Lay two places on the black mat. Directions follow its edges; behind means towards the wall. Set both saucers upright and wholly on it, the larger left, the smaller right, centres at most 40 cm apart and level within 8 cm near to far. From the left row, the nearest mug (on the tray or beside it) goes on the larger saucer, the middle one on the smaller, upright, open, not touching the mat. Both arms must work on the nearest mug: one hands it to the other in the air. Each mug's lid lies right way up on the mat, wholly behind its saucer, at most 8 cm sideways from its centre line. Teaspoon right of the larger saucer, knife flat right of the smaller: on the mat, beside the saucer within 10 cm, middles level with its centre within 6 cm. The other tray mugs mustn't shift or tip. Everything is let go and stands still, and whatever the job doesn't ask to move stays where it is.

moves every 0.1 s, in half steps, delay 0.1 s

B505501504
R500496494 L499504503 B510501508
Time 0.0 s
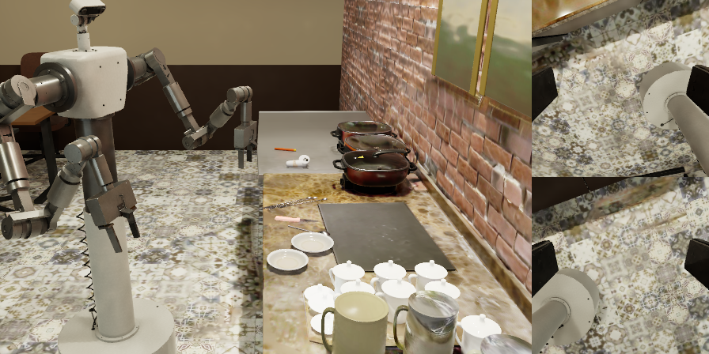C520 R393685612526596492468500405094e325669618 L478684804497600502467501406094e429656829 E500539

R500496494 L497504503 B515502510
R501498496 L499504503 B518502512
L498504501 B519503513
B519503513
B519503513
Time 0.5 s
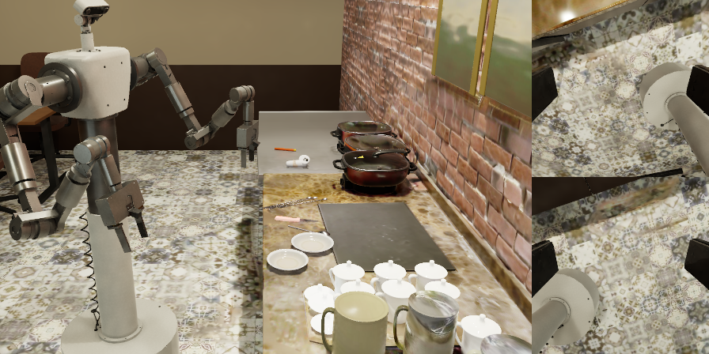C520 R399685613526596492470500405094e332669617 L481684806498600502469501405094e431656830 E500539

B519503513
B519503513
B519503513
B519503513
B519503513
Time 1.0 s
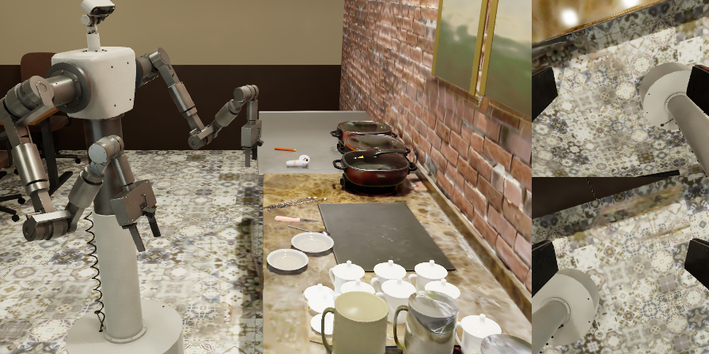C520 R410685614527596493473500404094e343669616 L485684810498600501472501404094e435656832 E500539

B519503514
B519503514
B519503513
B519503513
B519503513
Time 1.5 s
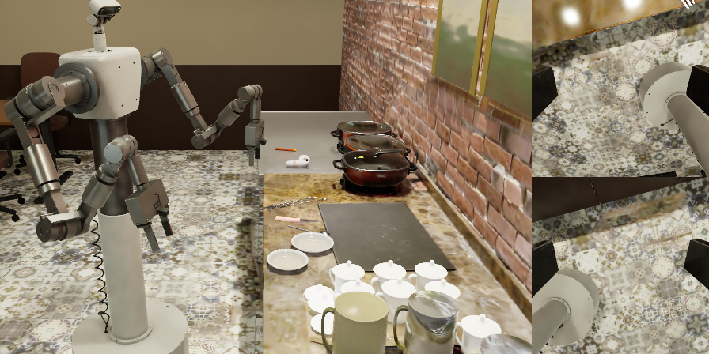C520 R419685615527596494476500403094e352669615 L488684813498600501475501403094e438656833 E500539

B519503513
B519503514
B519503514
B519503513
B519503513
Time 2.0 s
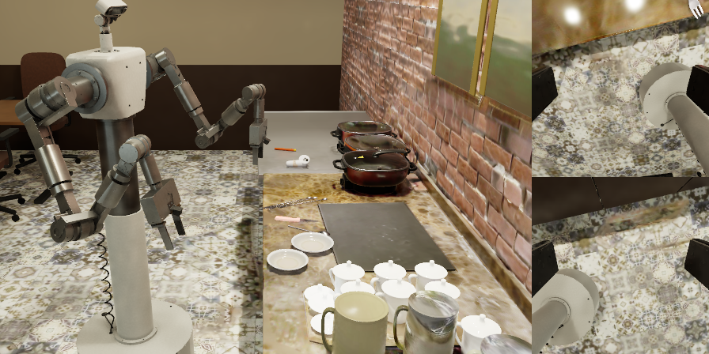C520 R430685617527596495479500402094e363669614 L492684817498600501478501402094e441656836 E500539

B519503513
B519503513
B519503513
B519503514
B519503514
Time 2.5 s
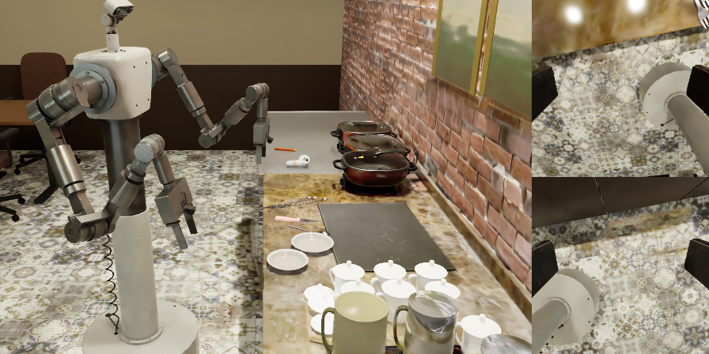C520 R440685618527596496482500402094e373669614 L496684820497600501481501402094e444656838 E500539

B519503514
B519503513
B519503513
B519503513
B519503513
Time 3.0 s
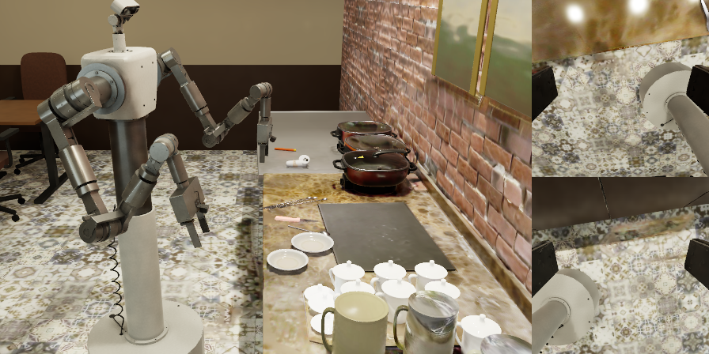C520 R450685621527596496485500401094e383669614 L500684824497600501484501401094e447656840 E500539

B519503514
B519503514
B519503514
B519503513
B519502513
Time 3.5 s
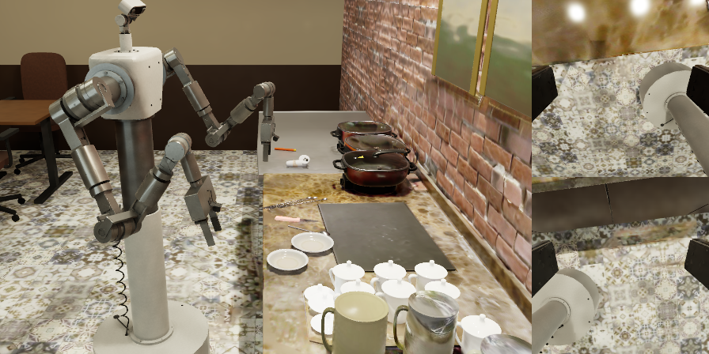C520 R460685623527596497489500401094e393669615 L503684829497600501488501401094e450656842 E500539

B519502513
B519502513
B519503514
B519503514
B519503514
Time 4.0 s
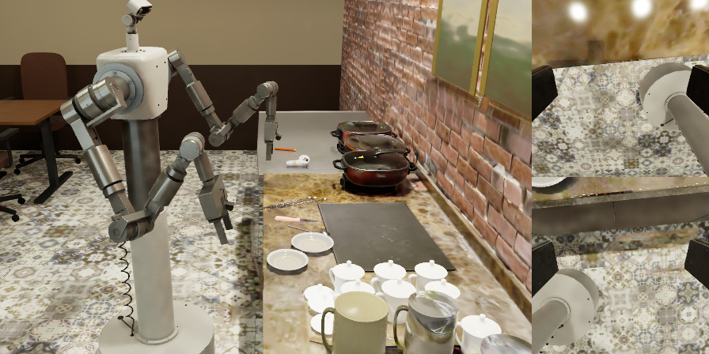C520 R470685626527596498492500400094e403669615 L506684833497600501491501400094e453656845 E500539

B519503513
B519503513
B519503513
B519503513
B519503513
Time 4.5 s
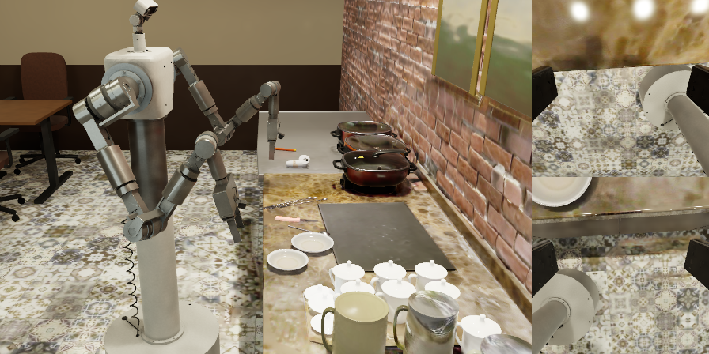C520 R479685629527596499495500400094e413669617 L509684837497600501494501400094e455656847 E500539

B519503513
B519502514
B519502514
B519502514
B519503513
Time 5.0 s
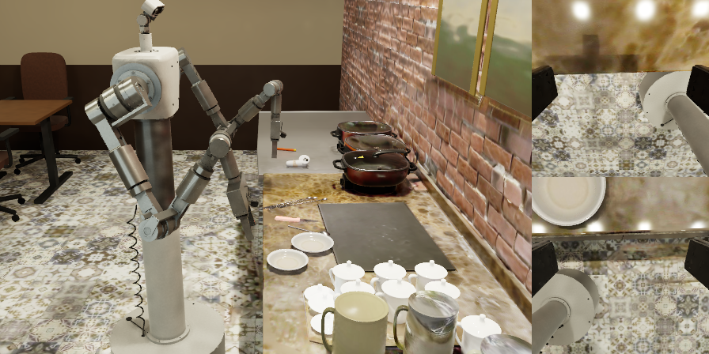C520 R488685632527596500498500400094e422669618 L512684841497600501497501400094e458656850 E500539

B519503513
B519503513
B520503513
B520503513
B520503513
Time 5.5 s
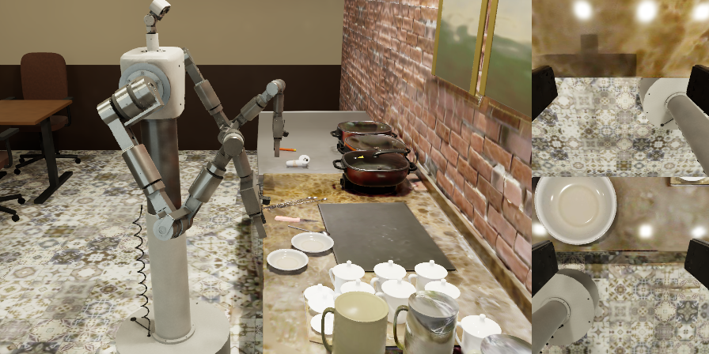C520 R498685637527596501501500400094e433669620 L515684846497600501500501400094e461656853 E500539

B519502513
B519502514
B519502514
B519503514
B519503513
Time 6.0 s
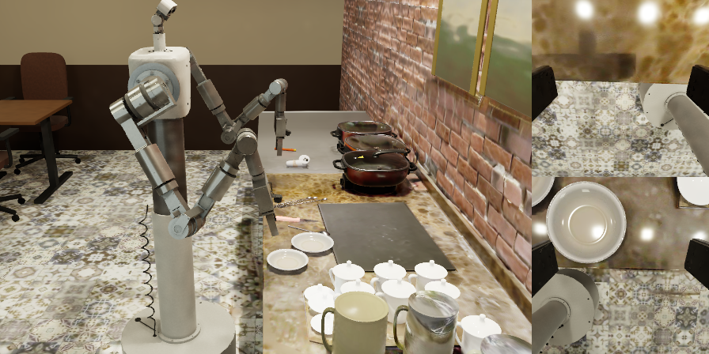C520 R508685641527596502504500400094e443669622 L518684850497600501503501400094e463656855 E500539

B519503513
B519503513
B519502513
B519502513
B519502513
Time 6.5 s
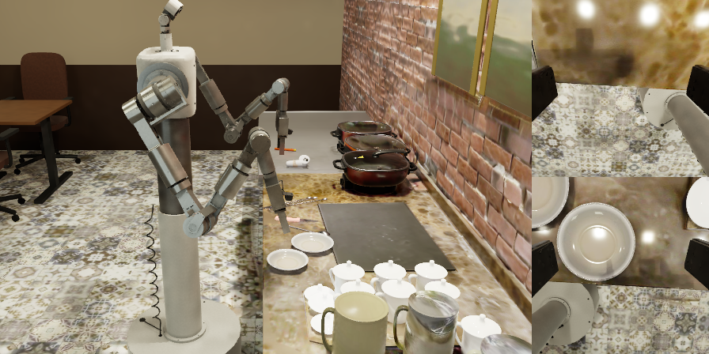C520 R517685645527596503508500400094e452669624 L520684855497600501506501400094e466656858 E500539

B519503514
B519503514
B519503513
B520502513
B520502513
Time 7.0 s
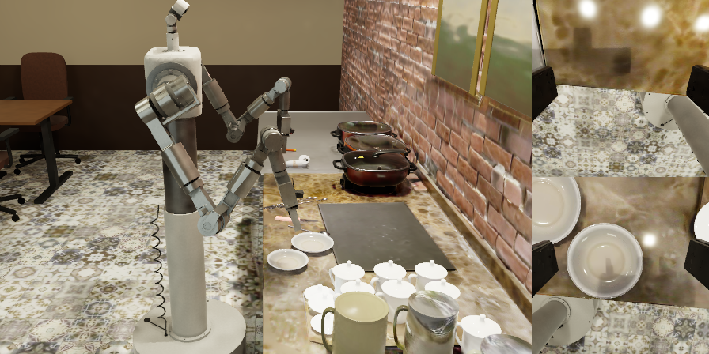C520 R526685650527596503511500401094e462669627 L522684860497600500510501400094e468656861 E500539

B520502513
B519503514
B519503513
B519503513
B519502513
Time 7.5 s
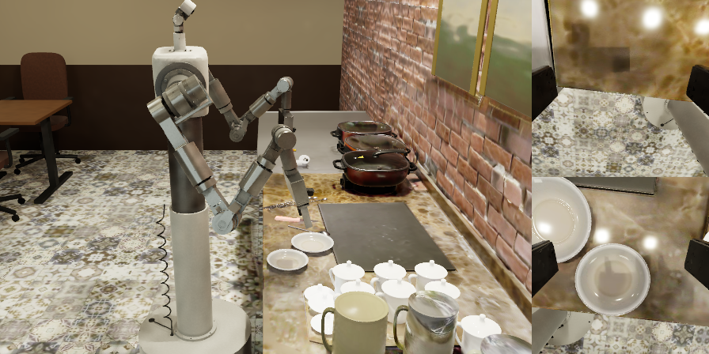C520 R534685654527596504514500401094e471669630 L525684864497600500512501401094e470656864 E500539

B514502510
B509501506
hold
hold
hold
